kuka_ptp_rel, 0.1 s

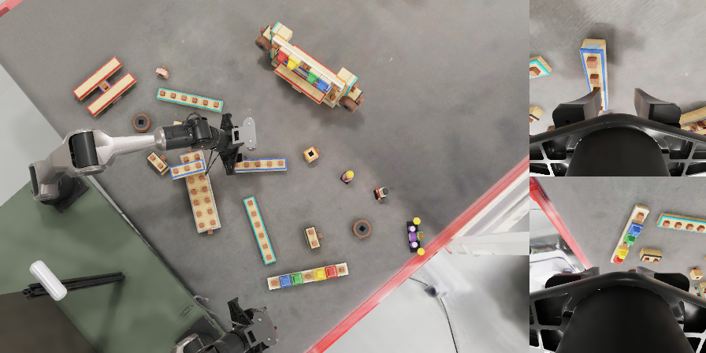R joints -10 45 -43 -3 57 4, 197 -348 214, 55 -12 -83, 23 97 1, 44. L joints -30 126 -101 -8 48 11, 445 21 82, 32 -27 -91, 61 79 -2, 45. Camera 304 -226 1498, 10 10 -99, 74 -68 0

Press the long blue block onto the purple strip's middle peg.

R: GRIP(44.5)
L: PTP_REL {A1 -0.36, A2 0.21, A3 -0.35, A4 0.20, A5 0.12, A6 -0.28}
